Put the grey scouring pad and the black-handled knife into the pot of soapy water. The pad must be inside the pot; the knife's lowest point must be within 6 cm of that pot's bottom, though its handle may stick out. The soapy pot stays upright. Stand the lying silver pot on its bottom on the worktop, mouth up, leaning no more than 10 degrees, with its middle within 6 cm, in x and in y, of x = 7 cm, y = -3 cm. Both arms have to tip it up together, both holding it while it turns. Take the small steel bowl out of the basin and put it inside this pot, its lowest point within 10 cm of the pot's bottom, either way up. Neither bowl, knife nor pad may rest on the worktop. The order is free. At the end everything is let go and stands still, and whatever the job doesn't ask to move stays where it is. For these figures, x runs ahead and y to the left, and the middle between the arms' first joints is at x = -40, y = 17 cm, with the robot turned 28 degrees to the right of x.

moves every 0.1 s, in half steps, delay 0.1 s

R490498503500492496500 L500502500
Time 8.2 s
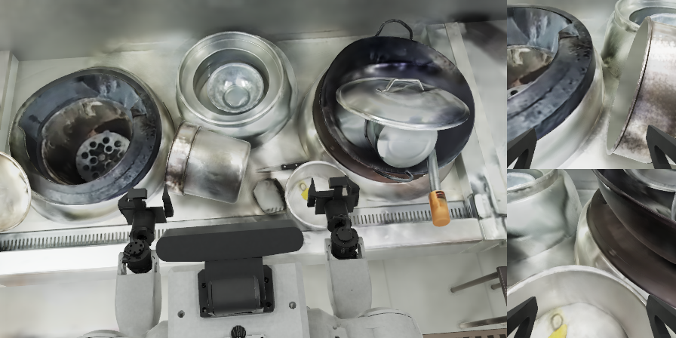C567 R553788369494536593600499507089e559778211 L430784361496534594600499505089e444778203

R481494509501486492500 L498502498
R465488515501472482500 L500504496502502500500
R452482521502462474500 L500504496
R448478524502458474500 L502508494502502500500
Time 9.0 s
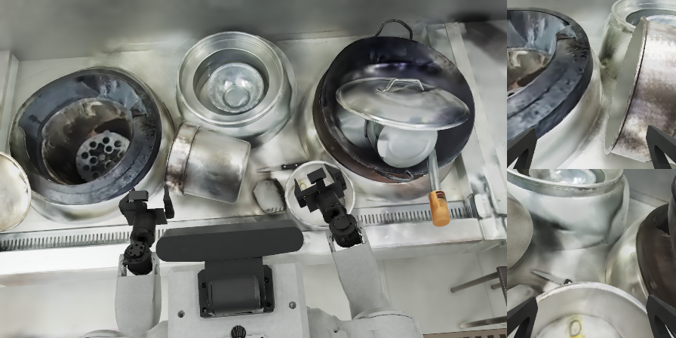C567 R538785372467540585588481543089e581777221 L431785361498532595600499503089e444777202

R481488519503478484500 L500506496
R466484522503470480500 L500510494502502500500
R477488516503478484500 L500508494
R460484519501468480500 L503510492502504502500
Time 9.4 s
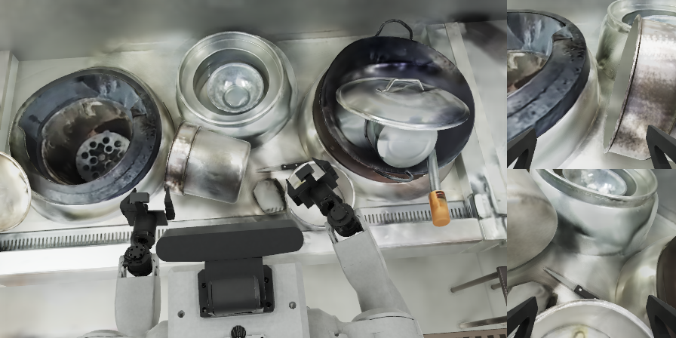C567 R529784374454545576573472562089e594776233 L431786360499530595600500501089e442777201

R460478527504464476500 L507512492502506502500
R466480524503468480500 L504510494
R478472530507474481500 L505512492504504500500
R480484523505480484500 L504508494
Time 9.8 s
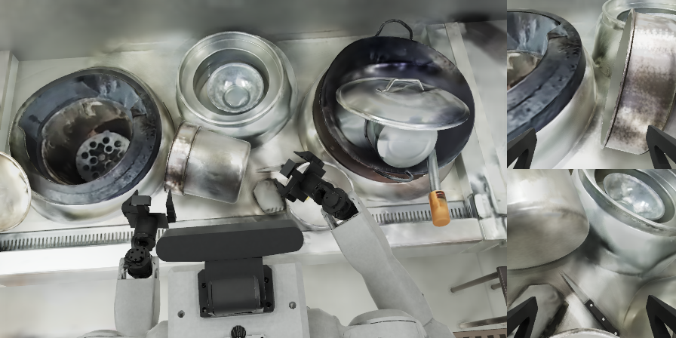C567 R523781377445551566555462574089e604773248 L433787360503528596600500497089e441776199

R463488515501472484500 L505514490502504502500
R476482522503478484500 L500510494
R472478526505474482500 L505512492504504502500
R476476526505478484500 L502508494
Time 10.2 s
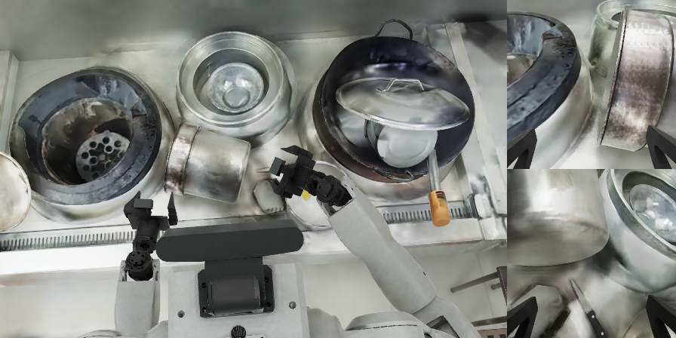C567 R515781377439557555538460583089e609770259 L434789359504526596600501495089e440775198

R470476526505476484500 L507514490502506502500
R472478524505478486500 L504510494
R468478524505474484500 L505514492504506502495
R472478526505476484500 L502510494504502500495
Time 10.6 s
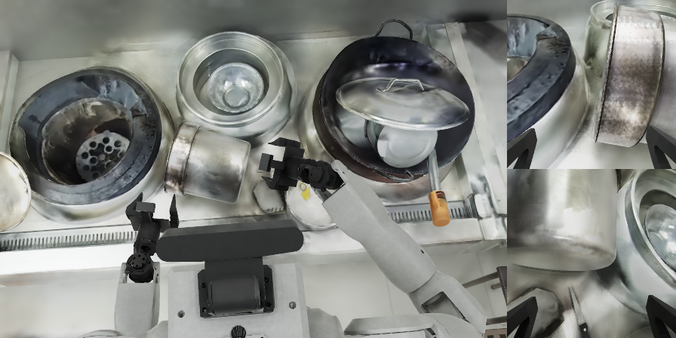C567 R508778379436563544519457588089e611767273 L435790358508524597600503492088e438775197

R470476528505474484500 L507516490504504502500
R472474528505476486500 L505510492
R468476528505476484494 L507512492502506502500
R470476526505478486494 L502508494
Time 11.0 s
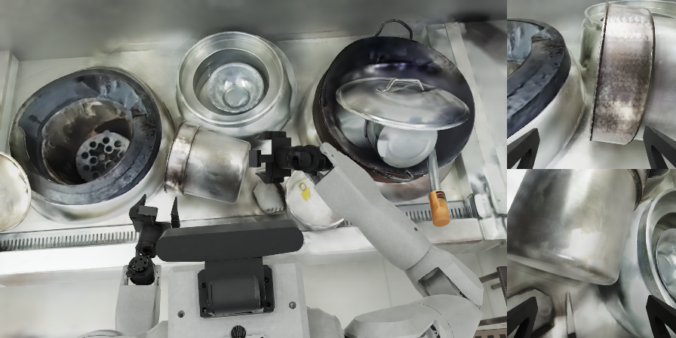C567 R501776381436571531495456590087e610763289 L437792357510522597599504488084e437774196

R464474525505474486500 L505512492504504502500
R466476524505476486500 L502508494
R458474527505474486500 L505514492504504502500
R462476525505476488500 L502508494
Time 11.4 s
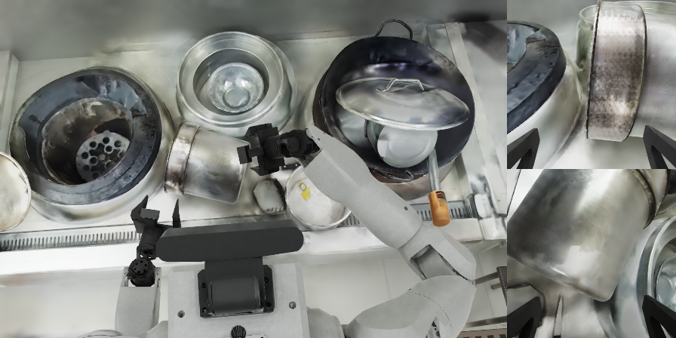C567 R495774383439577519474458587083e606759302 L438794357513519597599505486084e436774195

R454476527505472486500 L504512494502506502500
R462478523505476486500 L504508494
R452478528505472486500 L502508494502504502500
R460482525503476488500 L500504496
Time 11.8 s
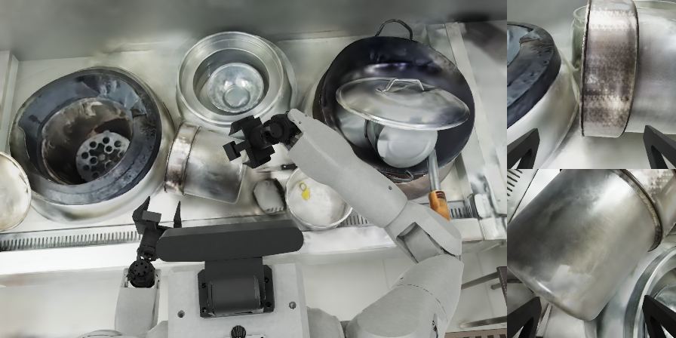C567 R488773385445583508453461579083e598755315 L439795356515518597598507483084e435773195

R442478530503468484500 L504510494504502500500
R425480533504456476500 L506510494504504502500
R407476537504446474500 L507514492504506502500
R395466542506442474500e377422613 L502510494
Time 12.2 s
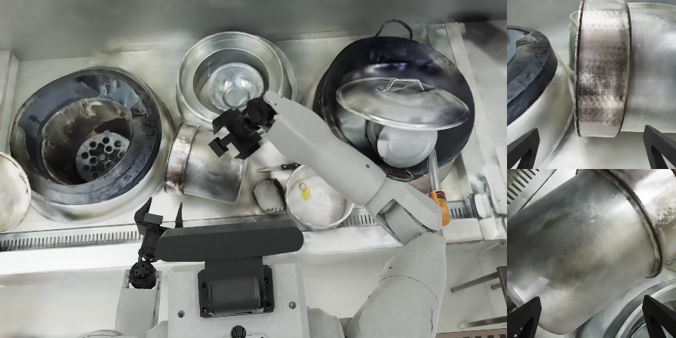C567 R479773388455589496433469567083e588750326 L440796355518516597598508481084e434773195

R395466542506442472500e369406611 L500510494502502502500
R399470543504440470500e366398602 L502508494502502502500
R398472545504440468500e353390593 L504506496502502502500
R409470539504448474500e372396577 L502504496502502502500
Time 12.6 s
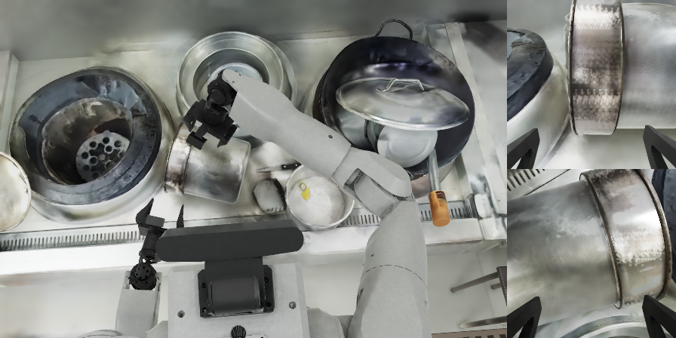C567 R464771393474595484410482540083e567737342 L441798355519514597597510479084e433773194

R421468532506458478500e393404562 L500504496
R450472524505476488500e433434537 L498504498
R477476518504492496500e471466518 L498504498
R497486510
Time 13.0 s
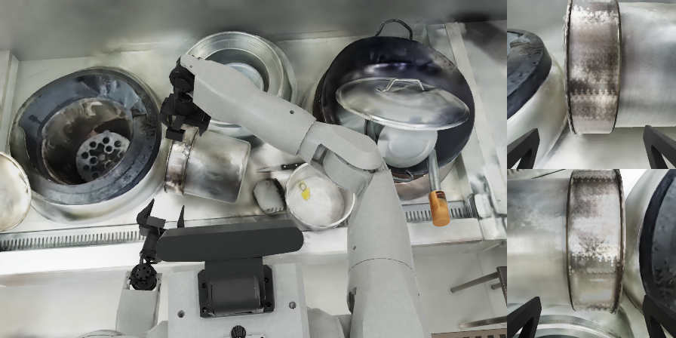C567 R453767396485597482403489522083e554726350 L441798355520514597597510479084e433773194

R507500509
R506502506
R502502506
R502502504
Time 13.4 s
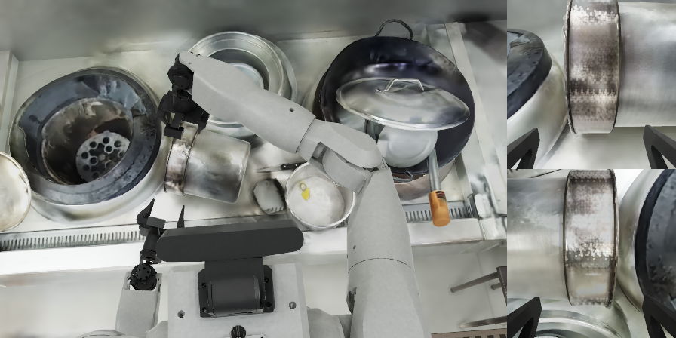C567 R453767397486597482403490522083e553725351 L441798354520514597597510478084e433773194

hold
hold
hold
R498514500 L505500512500502500500
R496528500 L508500527
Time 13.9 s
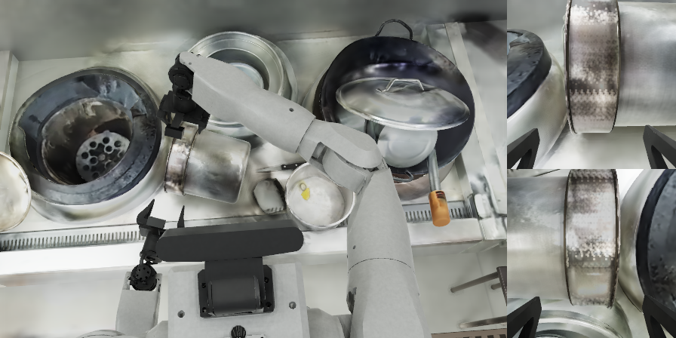C567 R454767397486597482403490522083e553725351 L441799354520514597597510478084e433773195

R496538498500502500494e506488506 L507500539502502500493
R496540494500502500494e507482509 L507494543502502500493
R498526498 L505496535
R497506508 L506496527
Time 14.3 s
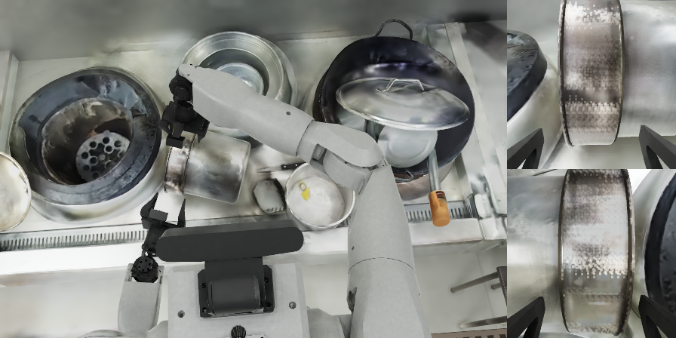C567 R453777395486597481403491522077e554725351 L443799361522514597597511477077e432776200

R495506508502504500500 L506498521500502500500
R498510502e501480508 L505500516
R496512500e503478510 L503498516
R498506502 L503500518
